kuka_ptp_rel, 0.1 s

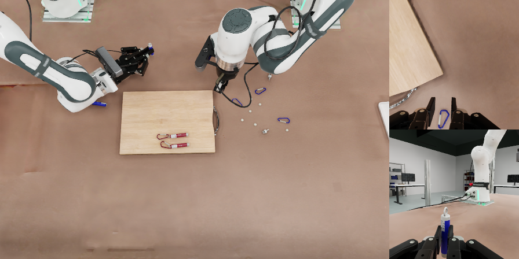R joints -25 54 42 -127 47 112 -154, 257 -145 88, -63 78 1, 78 63 -1, 13. L joints 6 30 -52 -124 35 137 46, 390 121 78, -3 -1 -100, -90 44 2, 27. Camera 872 23 1030, -32 0 -95, -1 100 0

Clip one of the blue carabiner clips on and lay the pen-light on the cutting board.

R: PTP_REL {A1 -0.42, A2 0.35, A3 0.35, A4 -0.01, A5 -0.53, A6 0.32, A7 0.28}
R: GRIP(0.0)
L: PTP_REL {A1 1.47, A2 0.16, A3 0.08, A4 -0.59, A5 0.91, A6 0.32, A7 3.46}
L: GRIP(26.6)
